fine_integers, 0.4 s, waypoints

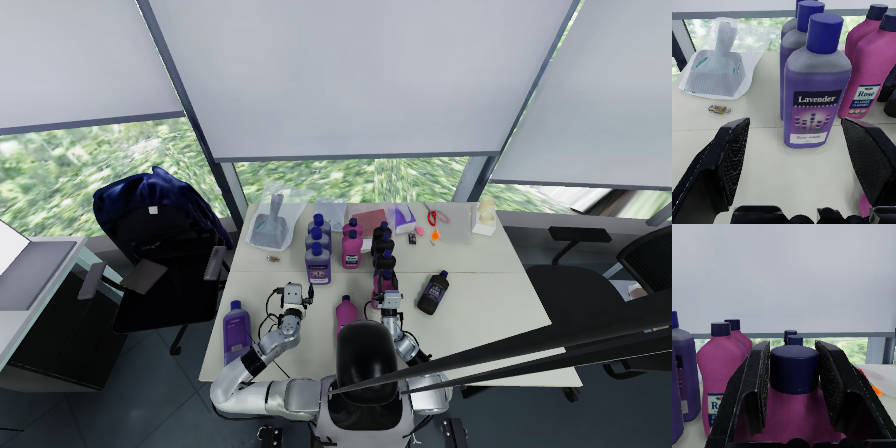R 344 -110 226, 94 -5 33, -5 -100 1, 31. L 316 169 210, 96 -9 -26, -9 -100 1, 63. Camera -107 62 1010, 64 -1 -76, -3 -100 -1
34426,-10964,22564,17835,-332,25232,3094,31589,16865,20982,24475,-1091,18684,6278

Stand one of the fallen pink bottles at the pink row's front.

34024,-11310,23605,16772,-503,25952,0,31595,16873,20969,24492,-1093,18662,6398
